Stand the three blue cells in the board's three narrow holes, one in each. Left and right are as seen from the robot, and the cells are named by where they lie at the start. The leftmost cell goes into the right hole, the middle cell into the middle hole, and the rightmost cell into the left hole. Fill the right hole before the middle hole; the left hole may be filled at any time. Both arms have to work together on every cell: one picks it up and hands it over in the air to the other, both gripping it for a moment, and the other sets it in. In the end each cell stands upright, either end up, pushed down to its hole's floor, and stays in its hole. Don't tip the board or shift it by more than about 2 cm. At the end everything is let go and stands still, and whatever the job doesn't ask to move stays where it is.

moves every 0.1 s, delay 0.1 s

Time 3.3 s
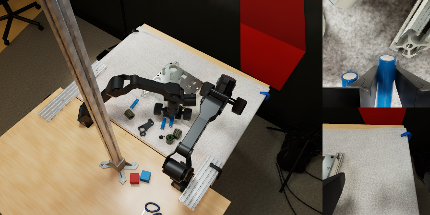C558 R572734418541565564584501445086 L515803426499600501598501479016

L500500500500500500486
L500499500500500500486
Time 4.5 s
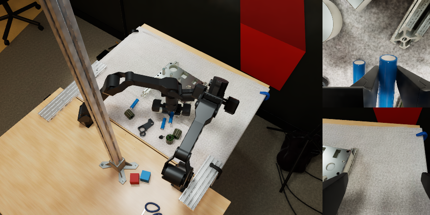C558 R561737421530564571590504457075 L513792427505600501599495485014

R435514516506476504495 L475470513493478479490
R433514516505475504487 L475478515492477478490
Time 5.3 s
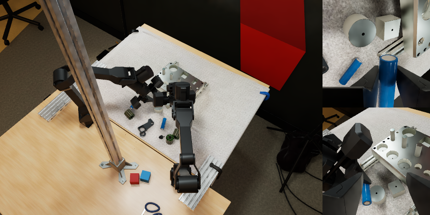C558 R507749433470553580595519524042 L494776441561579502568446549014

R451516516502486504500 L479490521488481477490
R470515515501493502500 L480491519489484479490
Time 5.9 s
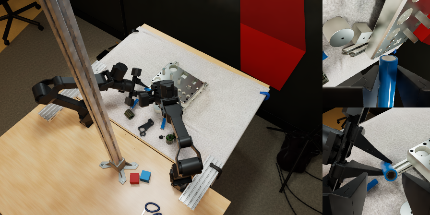C558 R489758441455550574589522539037 L484771451585551513523440577014

hold
hold
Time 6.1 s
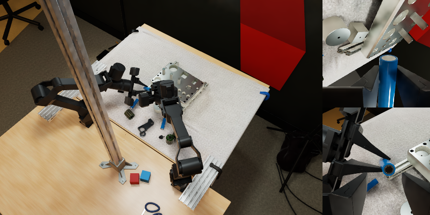C558 R489758441455550574589522539037 L483770452586548515520440578014

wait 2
R498505506
R496510512
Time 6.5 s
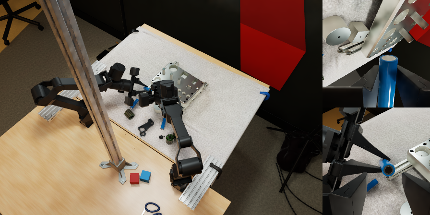C558 R489758441455550574589522539037 L483770452586548514520440578014

R493514515
R493514515
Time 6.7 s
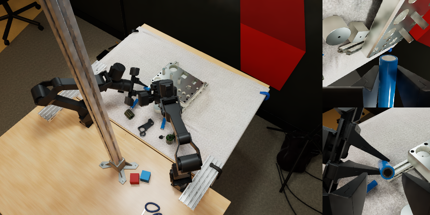C558 R488760444455550574589523539037 L483770452586548514520440578014

R493512513
R493510511
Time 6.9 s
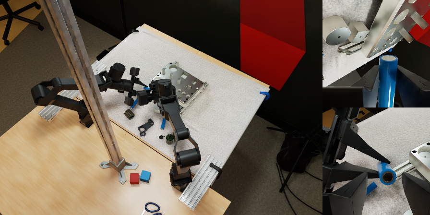C558 R487763446455550574589522539037 L483770452586548514520440578014

R496506506500500500463
R498502502500500500463
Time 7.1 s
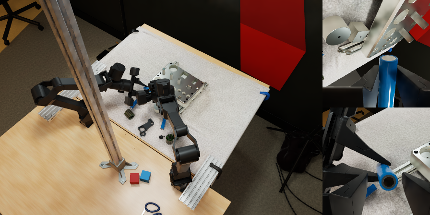C558 R486765448455550574589522539029 L483770452586548514520440578014

R500501500500500500478
R500500500500500500485
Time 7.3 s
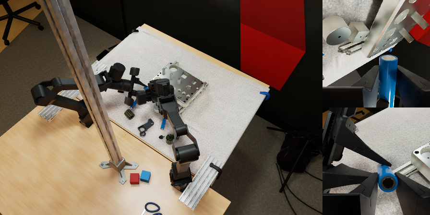C558 R486765449455550574589523539015 L483770452586548514520440578014

R500500500500500500485
R500500500500500500485
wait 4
L500500500500500500520
L500500500500500499520
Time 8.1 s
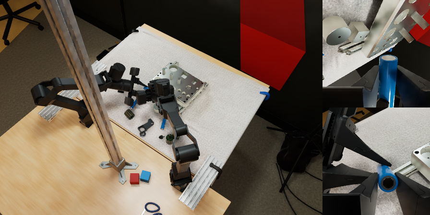C558 R485765449455550574589523539015 L483770452586548514520440578015

L500500500500500500519
hold
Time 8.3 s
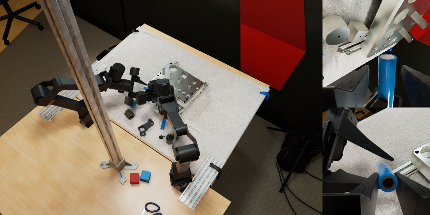C558 R485765449455550574589523539015 L483770452587548514520440578035

hold
hold
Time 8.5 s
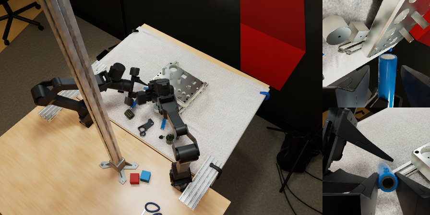C558 R485765449455550574589523539015 L483770452587548514520440578034

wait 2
R506491495499501499490 L489496499501499501500
R512483489498502499490 L478491497503498502500
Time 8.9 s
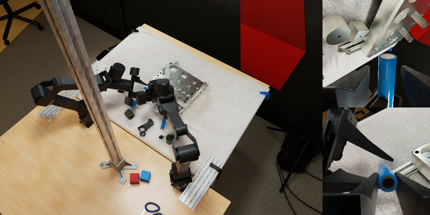C558 R486765448455550574589523539015 L483770452587548514520440578034

R522488496490508496490 L479495498510502510500
R529497506483513494490 L484500500515507517500
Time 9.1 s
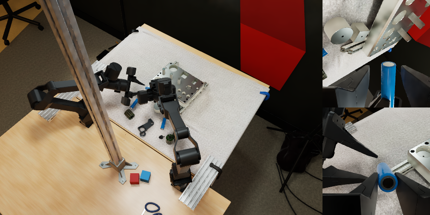C558 R489762447457553573590523536015 L478768451585550516522439576034

R534504512478517492490 L489503502518512521500
R535507514476518492490 L491506502518514523500
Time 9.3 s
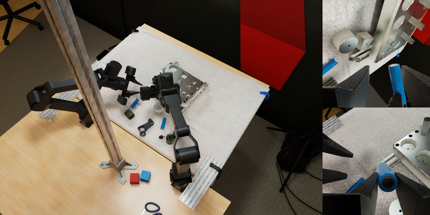C558 R495761448468564570595522524015 L476768451579559517535434567034

R535509515475518492490 L493507502517516523500
R535508515475518492490 L494507502517517523500
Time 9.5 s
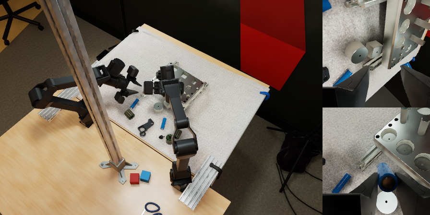C558 R502763451480577561598519508015 L474769452571569516552434554034

R536508516475517492490 L494508503515519523500
R536507515475517492490 L495508502513521523500
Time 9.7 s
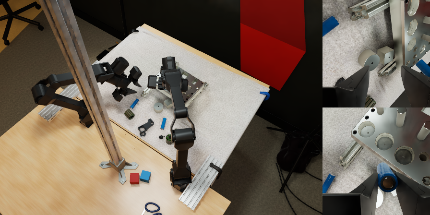C558 R509765454492587548599513493015 L473771452561578516568438539034

R534512517479514493490 L494510503511522522500
R532516519483511494490 L494511502510522522500
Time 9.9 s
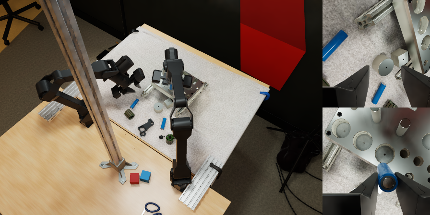C558 R516767457502594533598505481015 L472772452550585514582448523034

R523517517490505497490 L494512503508523521500
R515515514497501500490 L494513502506525521500
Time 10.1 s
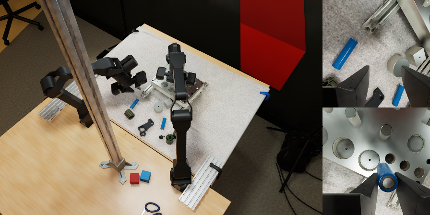C558 R522770461507597522597499474015 L470774453539591512591460506034

R506508508 L494518503504526521500
R502503503 L494521502503526520500
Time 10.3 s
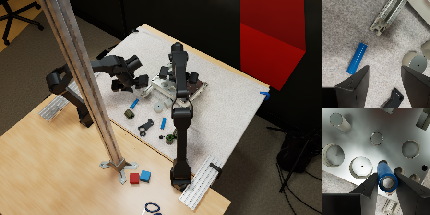C558 R525773463507597521596498474015 L469777453528596509596474489034

L494523503501523517500
L495524502499521515500
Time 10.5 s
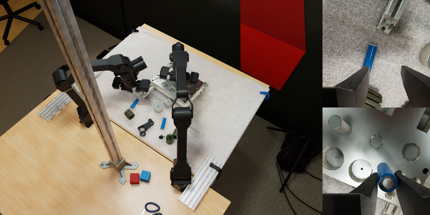C558 R525773464507597521597499474015 L468782453516599506595487471034

L496520501499516511500
L497514501499512508500
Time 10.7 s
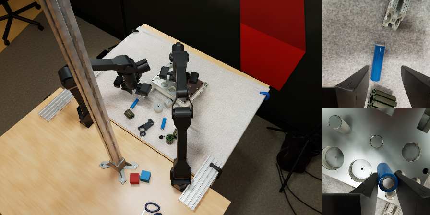C558 R525773464507597521597499474015 L467786454507600503591495459034

L499506501500506504500
L500503500
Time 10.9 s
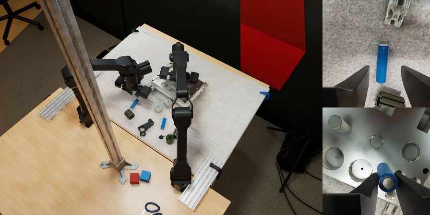C558 R525773464507597521597499474015 L466788454503600502588499452034

hold
hold
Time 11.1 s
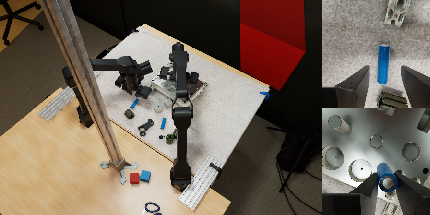C558 R525773464507597521597499474015 L466789454502600503587499451034

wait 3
R500504499 L501512499500501500500
R500509498 L501525498500502501500
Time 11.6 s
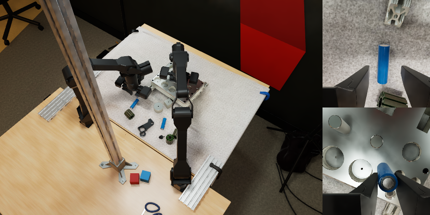C558 R525774464507597521597499474015 L466789454502600503587499451034

R501510498 L501531499
R501508499 L501530500
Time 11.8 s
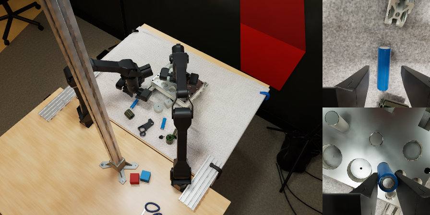C558 R525776463507597521597499474015 L467795453502600502587500450034

R500507500 L500522500
R500507500 L500514499
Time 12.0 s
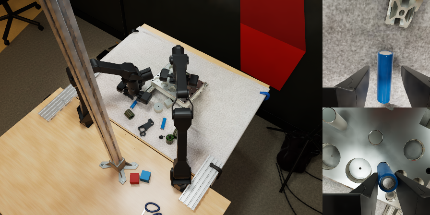C558 R525777463507597521597499474015 L467800453501600503587500450034

R500505500 L501505500500501499466
L500502500500501500466
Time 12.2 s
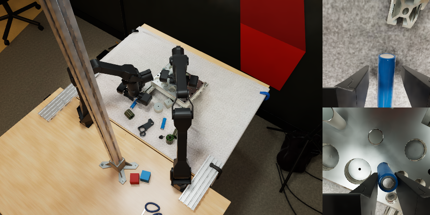C558 R525778463507597521597499474015 L467803453501600503587500450027

L499500500500500500481
L500500500500500500486
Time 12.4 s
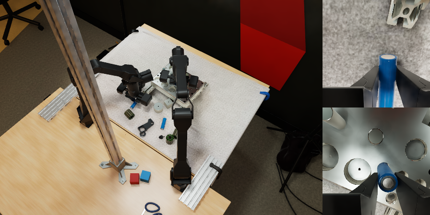C558 R525779463507597521597499474015 L467803453501600503586500450014

L500500500500500500486
L500500500500500500486
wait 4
R500503500 L500487500
R500506500 L500473500
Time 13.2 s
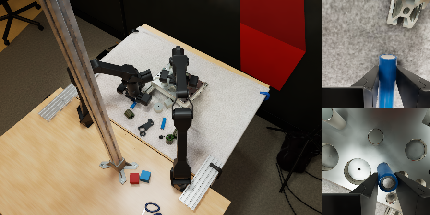C558 R525779463507597521597499474015 L467802453502600503586500450014

R500507500 L499464498501490493490
R500505500 L497464497501480486490
